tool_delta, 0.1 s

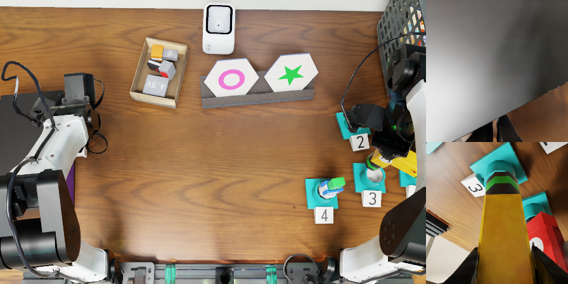R 392 715 236, 28 94 -20, 53 2 85, 36. L -333 826 313, -48 85 22, 36 -4 93, 5. Camera 900, 2 94 33, 100 -2 0

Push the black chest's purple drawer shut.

R500500500500500500464 L501499485505504501534
